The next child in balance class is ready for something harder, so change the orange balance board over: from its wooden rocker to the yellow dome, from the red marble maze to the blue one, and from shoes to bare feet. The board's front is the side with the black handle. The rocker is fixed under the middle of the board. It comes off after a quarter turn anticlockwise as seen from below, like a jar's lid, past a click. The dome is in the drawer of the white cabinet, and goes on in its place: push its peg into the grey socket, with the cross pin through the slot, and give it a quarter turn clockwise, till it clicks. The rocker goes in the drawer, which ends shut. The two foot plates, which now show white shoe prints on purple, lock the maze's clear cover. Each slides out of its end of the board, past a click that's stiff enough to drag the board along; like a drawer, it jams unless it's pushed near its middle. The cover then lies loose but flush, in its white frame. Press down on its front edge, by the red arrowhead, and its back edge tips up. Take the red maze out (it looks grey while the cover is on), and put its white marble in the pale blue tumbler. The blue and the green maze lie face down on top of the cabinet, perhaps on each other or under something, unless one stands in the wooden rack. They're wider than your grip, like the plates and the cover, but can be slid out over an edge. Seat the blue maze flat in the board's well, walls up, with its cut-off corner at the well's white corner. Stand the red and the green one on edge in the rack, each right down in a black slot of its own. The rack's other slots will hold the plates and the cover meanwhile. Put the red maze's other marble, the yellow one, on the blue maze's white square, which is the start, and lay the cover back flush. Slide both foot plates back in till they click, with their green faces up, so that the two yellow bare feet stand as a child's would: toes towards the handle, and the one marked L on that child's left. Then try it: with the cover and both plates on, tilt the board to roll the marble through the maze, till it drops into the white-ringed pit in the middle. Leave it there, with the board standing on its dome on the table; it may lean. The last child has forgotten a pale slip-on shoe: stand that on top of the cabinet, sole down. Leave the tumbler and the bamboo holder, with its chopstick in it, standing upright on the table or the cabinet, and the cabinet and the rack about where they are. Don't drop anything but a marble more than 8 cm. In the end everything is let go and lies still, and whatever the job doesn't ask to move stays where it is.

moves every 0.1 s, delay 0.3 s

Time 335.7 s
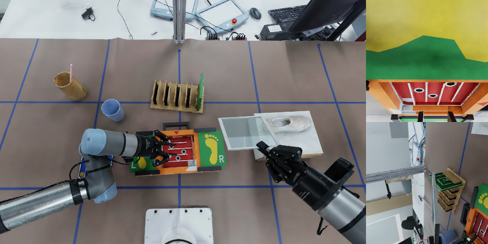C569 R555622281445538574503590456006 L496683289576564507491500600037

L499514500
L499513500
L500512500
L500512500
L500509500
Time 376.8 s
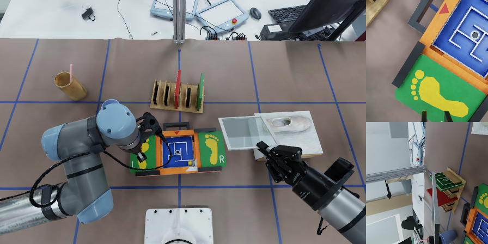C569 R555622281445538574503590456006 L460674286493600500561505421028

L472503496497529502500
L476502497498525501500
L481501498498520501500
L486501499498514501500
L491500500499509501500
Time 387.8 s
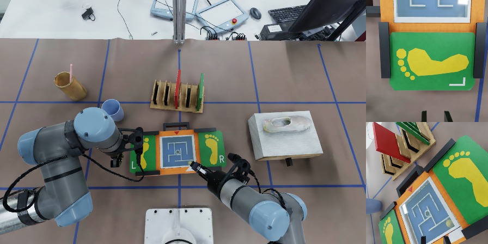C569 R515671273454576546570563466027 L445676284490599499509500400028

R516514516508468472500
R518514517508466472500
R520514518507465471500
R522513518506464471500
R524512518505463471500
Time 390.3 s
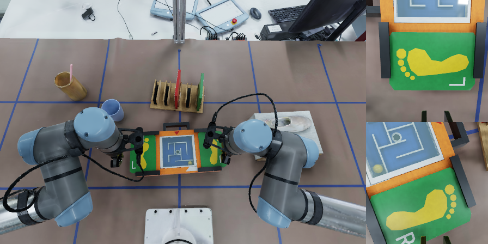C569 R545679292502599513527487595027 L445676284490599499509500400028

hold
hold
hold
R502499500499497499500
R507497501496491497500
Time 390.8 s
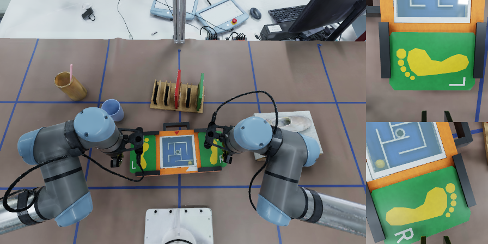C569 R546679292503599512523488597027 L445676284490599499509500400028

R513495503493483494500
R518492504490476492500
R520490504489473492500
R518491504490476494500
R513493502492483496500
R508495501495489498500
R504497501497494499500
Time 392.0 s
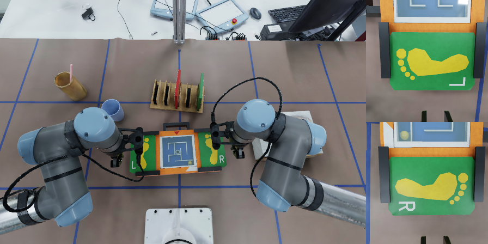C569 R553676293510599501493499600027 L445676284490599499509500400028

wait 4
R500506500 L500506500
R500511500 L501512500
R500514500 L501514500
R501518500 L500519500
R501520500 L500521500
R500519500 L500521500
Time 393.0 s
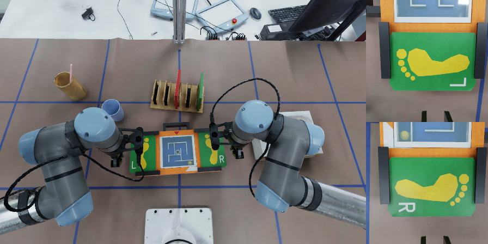C569 R553677293511599502492499600027 L445677284490599499509500400028

R500520500 L500522500
R500521500 L501523499
R500520500 L501521499
R500521500 L501522499
R501522500 L500523500
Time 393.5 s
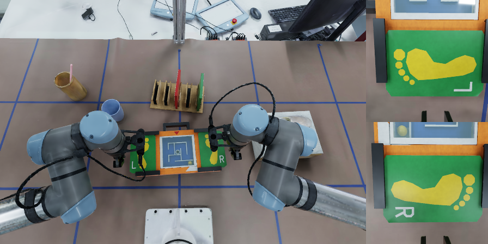C569 R552683293511599502492499600027 L445683285490599499509500400028

R501520500 L500521500
R497515500 L503516500
R494510500 L507511500
R490505500 L511506499
R487502500 L514503499
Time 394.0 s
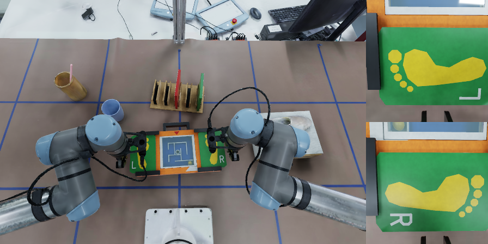C569 R552689293511599502492499600027 L445689285490599499509500400028

R486501499 L515502499
R486500499 L515501500
R486500499 L515501500
R485500499 L515501500
R487500499 L513501500
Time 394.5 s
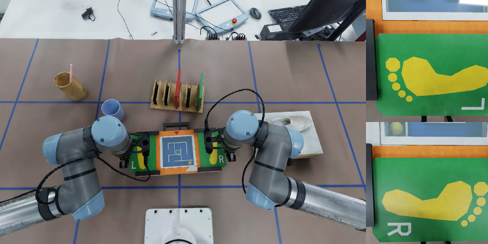C569 R550691293511599502493499600027 L448691285490599499509500400028

R490500500 L511501499
R492500500 L509501499
R493500500 L508501499
R495500500 L506501499
R497500500 L504501499
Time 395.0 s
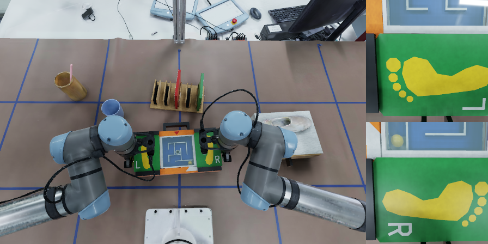C569 R546691293511599502493499600027 L451691286490599499509500400028

L503501499
L502500499
hold
hold
R502497500 L499498499
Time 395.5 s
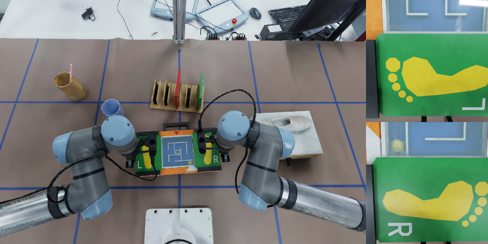C569 R544691293511599502492499600027 L453691286490599499509500400028

R503495500 L497496499
R505493500 L495493499
R506491500 L494491499
R506477501 L494478500500500500515
R505464501 L494464501500500500515
R504452501 L495452501500500500530
R503444501 L496444501500500500530
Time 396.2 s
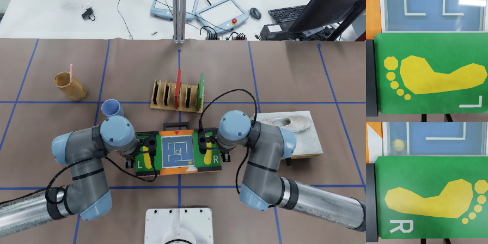C569 R545690292511599502492499600027 L453690285490599499509500400028

R502439500 L497439501500500500536
R502437500 L498437501501500500530
R502437500 L497436501501500500536
R502436500 L497436501501500499530
R502451500 L497451501500500499521
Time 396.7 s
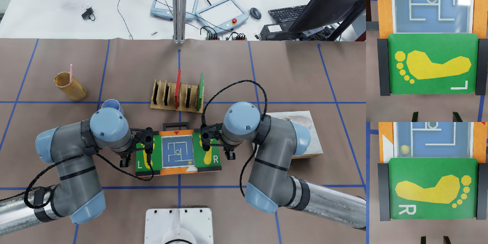C569 R546676292511599502493499600027 L451677285489599499508500400055

R502466500 L498466501500500499515
R501480500 L499480501500500500506
R501490501 L499489501
R501495501 L499494501
L499497501
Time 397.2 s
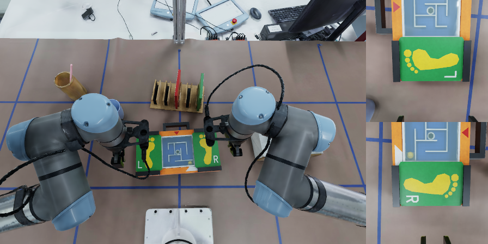C569 R546660292511599502493499600027 L451661285490599499508500400088

R500502501 L499498501
R500503500
R499504500
R500504500
R500504500
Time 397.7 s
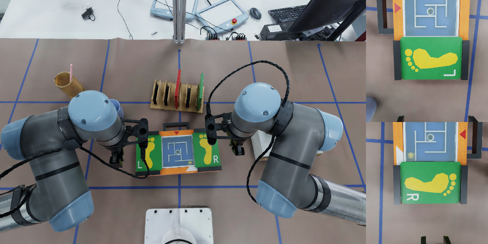C569 R547657293511599502492499600027 L451659285489599499508500400088

R500503499
hold
hold
hold
hold
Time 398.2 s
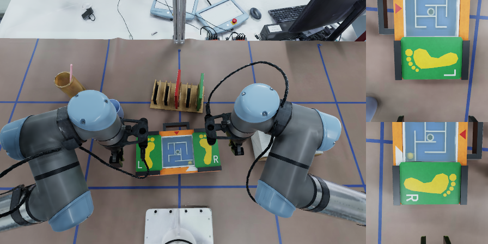C569 R547658293510599502492499600027 L451658285489599499508500400088

hold
R502500500
R505503500500503501500
R510508499501506501500
R516514498503510501500
R523519497504514501500
R530525495506518502500
R536529493507522502500
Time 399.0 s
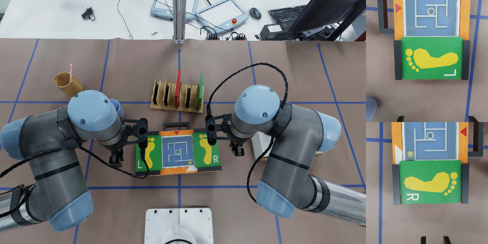C569 R547659292511599501494499600027 L451659285489599499508500400088

R543531491508526503500
R549532489509530504500
R554532487509532504500
R558530485510535505500
R562527483510537506500
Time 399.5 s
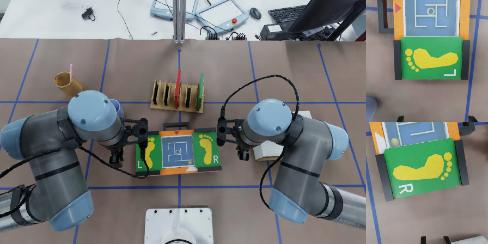C569 R557667291510599506514493599027 L451659285489599499508500400088

R565523482510538508500
R566518481510539509500
R567512480510540510500
R566506479510540510500
R565501480510540511500
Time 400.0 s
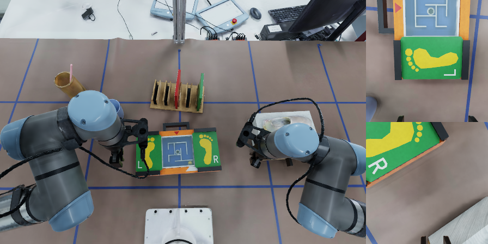C569 R575677287508599512549485586027 L451659285489599499508500400088

R563495480509539512500
R560490481509538512500
R556486483508536512500
R551483484507534512500
R546481486506531512500
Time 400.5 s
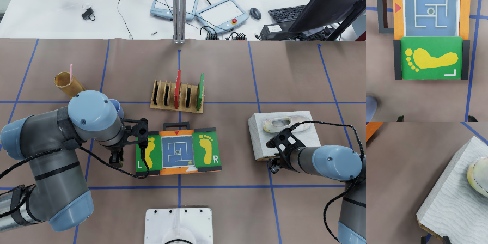C569 R593679281505598519578485560027 L451659285489599499508500400088

R540480488505528511500
R534480489505525510500
R528482491504521509500
R522484493503517508500
R515488495502512506500
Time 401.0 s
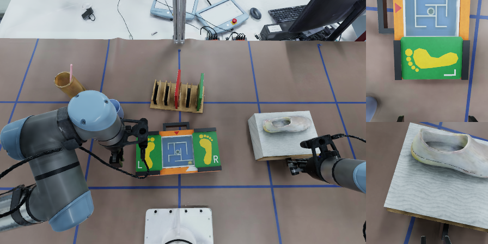C569 R611675276500597526597493525027 L451659285489599499508500400088

R510491497501508504500
R505495499501504502500
R502497500
R501498500
hold
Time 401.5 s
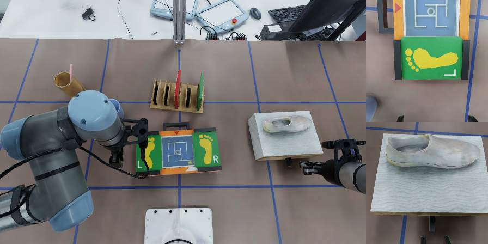C569 R617671274498596529600499508027 L451659285489599499508500400088

hold
hold
hold
hold
hold
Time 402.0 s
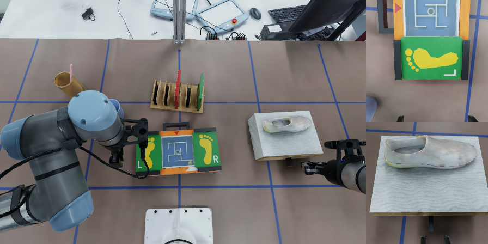C569 R618670274498596529600500507027 L451659285489599499508500400088

R499506501
R499512503
R499517504
R500521505
R500523505
R500523506
R500524506
R500524506
R500524506
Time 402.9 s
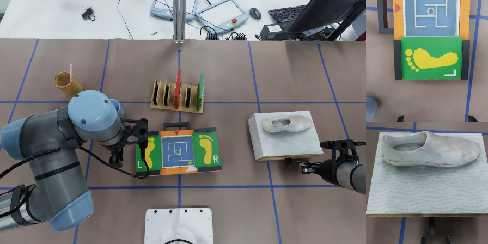C569 R617674275498596529600500507027 L451659285489599499508500400088

R500524506
R500524506
R499524506
R499524506
R499524506
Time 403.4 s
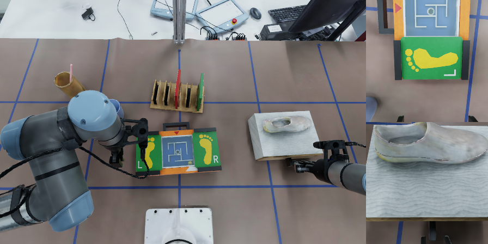C569 R617681277498596529600500507027 L451659285489599499508500400088

R500524505
R500524505
R500524505
R500524505
R500518504
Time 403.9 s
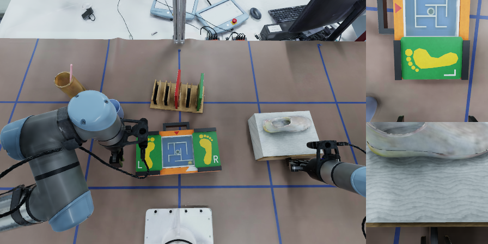C569 R617687278498596529600500507027 L451659285489599499508500400088

R500513502
R500508501500501500472
R500505501500501500472
R500503500500501500472
hold
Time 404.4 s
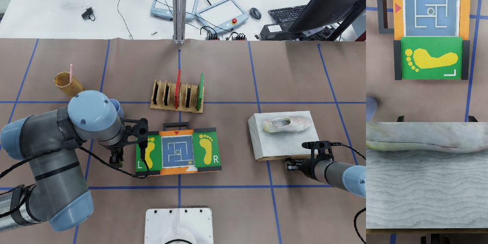C569 R617694280498596529600500507027 L451659285489599499508500400088

R500501500500500500483
R500501500500500500486
R500499499500500500486
R500499499500500500486
R500499499
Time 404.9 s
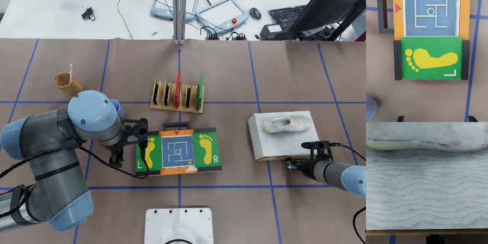C569 R617695280498596530600500506013 L451659285489599499508500400088

R500499499
R500499500
R500499500
R501499494
R501499488
R501500482
R501500479
R502500477
R502499476
R502499475
R502499475
R502499475
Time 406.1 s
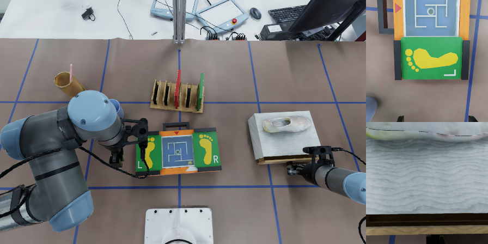C569 R617695275498595530600500506013 L451659285489599499508500400088

R502499475
R502499475
R502499476
R502499476
R502499476
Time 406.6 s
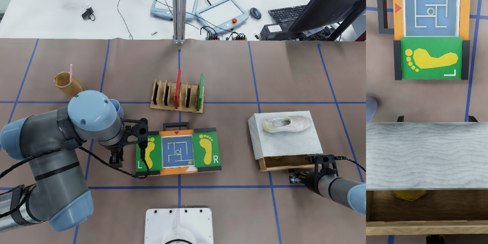C569 R618695268498595530600500506013 L451659285489599499508500400088

R502499476
R501499477
R501499476
R502499476
R502499476
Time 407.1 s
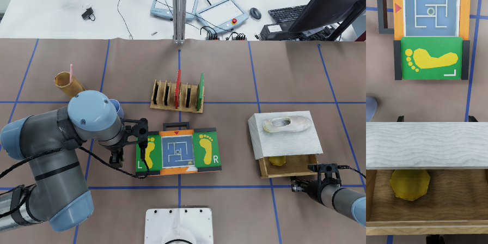C569 R618695260498596530600500506013 L451659285489599499508500400088

R502499477
R501499482
R501499484
R501499484
R501499484
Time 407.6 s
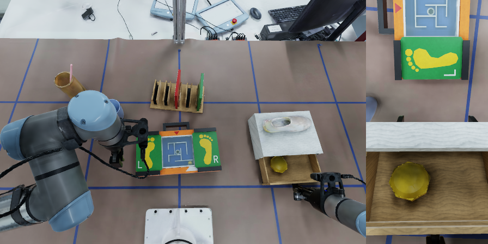C569 R619695253498596530600500506013 L451659285489599499508500400088

R501499485
R501499486
R501499487
R501499489
R501499490
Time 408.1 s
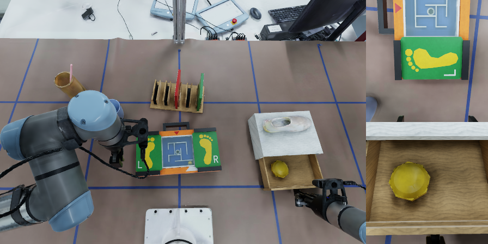C569 R619695249498596530600500506013 L451659285489599499508500400088

R501499490
R501499491
R501499492
R501499492
R501499493
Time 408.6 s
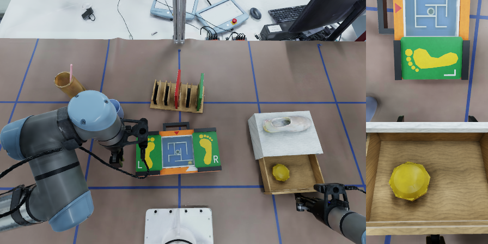C569 R619695245498596530600500506013 L451659285489599499508500400088

R501499494
R501499495
R501499495
R501499496
R501499496
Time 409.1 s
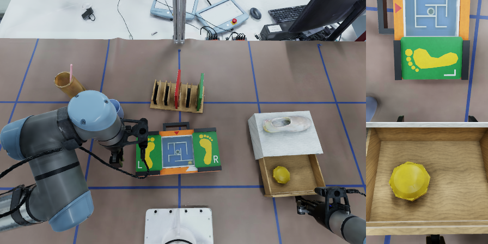C569 R619695243498596529600500506013 L451659285489599499508500400088

R500499496
R501499496
R501499496
R501499496
R501499496
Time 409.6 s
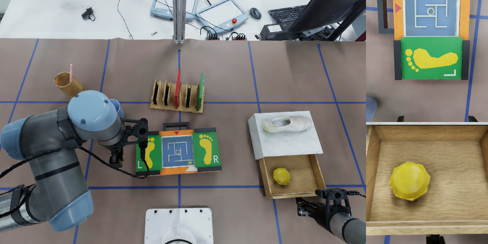C569 R620695242498596529600500506013 L451659285489599499508500400088

R501499496
R500499496
R500499497
hold
hold
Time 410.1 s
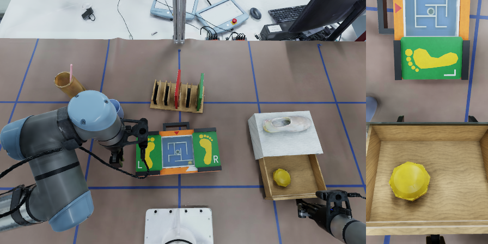C569 R620695240498596529600500506013 L451659285489599499508500400088

hold
hold
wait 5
R500500501500500500514
R500500501500500500514
R500500501500500500514
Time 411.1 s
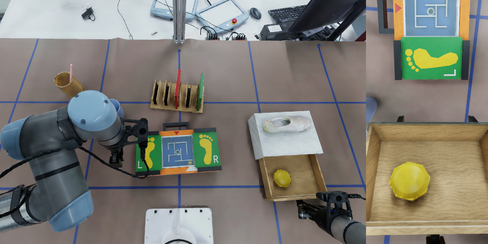C569 R620694240498596529600500506013 L451659285489599499508500400088

R500501500500500500514
R500501500500500500512
hold
hold
hold
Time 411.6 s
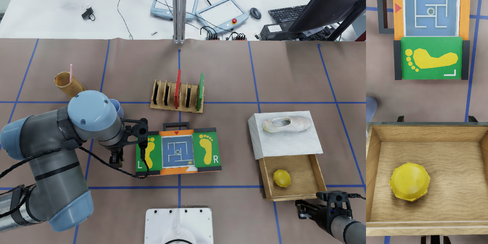C569 R620694240498596529600500506027 L451659285489599499508500400088

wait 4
R500478500
R500457500
R497447505498502500506
R495445510496503500506
R491458515494505501518
R490472518492506501518
R488483520492507501514
R489491517493506501512
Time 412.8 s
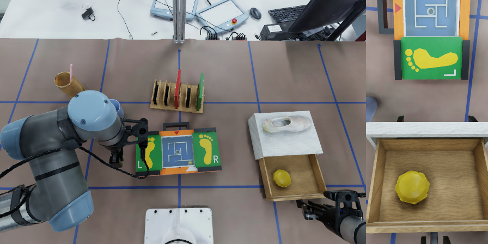C569 R619684240498596528600500505029 L451659285489599499508500400088

R487495517493506501516
R488497518493507501512
R488498518492507501512
R488499518493507501512
R490499518493506501517
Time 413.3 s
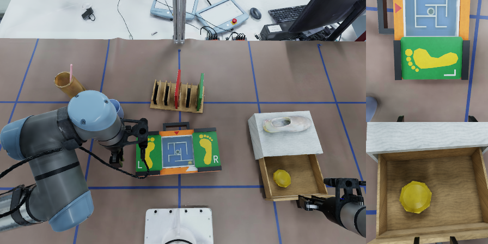C569 R617679245499598521600501499045 L451659285489599499508500400088

R491500516494506501512
R492500515494505500512
R492500514494505500512
R493500513495504500500
R494500511495504500500
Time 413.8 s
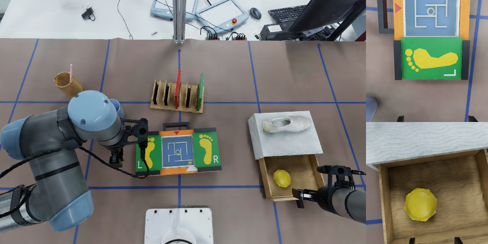C569 R613679251500599513600501492061 L451659285489599499508500400088

R495500509496503500500
R495500508497503500512
R496500508497503500512
R496500507497503500512
R497500507498502500512
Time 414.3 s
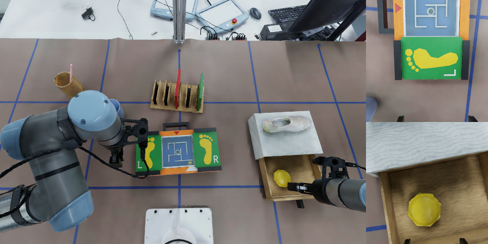C569 R611679254500600508599501487069 L451659285489599499508500400088

R497500506498502500505
R497500506498502500500
R498500505
R498500505498502500500
R498500504
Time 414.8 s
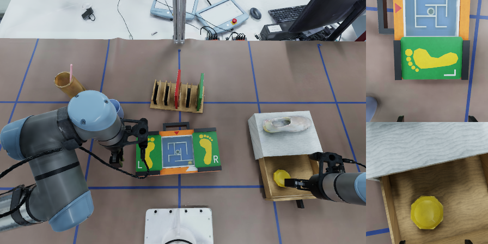C569 R609679256500600505599501485081 L451659285489599499508500400088

R498500504
R498500504498501500500
R498500504
R499500504498501500500
R499500504
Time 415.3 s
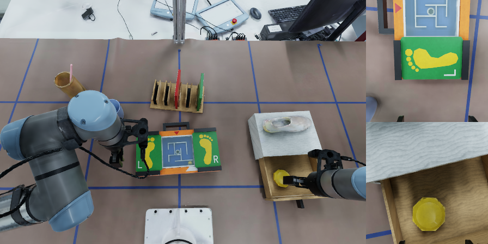C569 R608679257500600503599500483082 L451659285489599499508500400088

R499500504499502500500
R499500504
R498500504499502500500
R499500503
R499500502
